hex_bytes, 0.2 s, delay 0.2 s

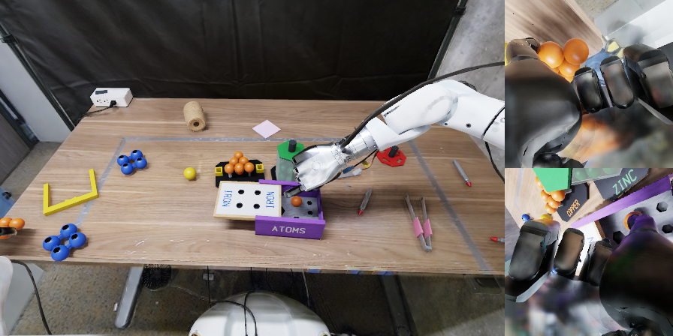R 116 542 429, -19 91 36, 96 11 25, 38, tips -24 -137 242, -22 -187 242, -3 -138 146, 20 -138 142, 36 -148 131. L -624 577 325, 3 94 35, -100 1 6, 56, tips -34 135 232, -36 204 233, -6 148 137, 11 154 131, 27 162 117. Camera 631, -1 73 68, 100 1 0

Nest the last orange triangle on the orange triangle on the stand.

80080080080080080093980080080080080080080080080080080080080080080076B72F7FE83A7F58C9903800800800800800800800800800800800800800800800
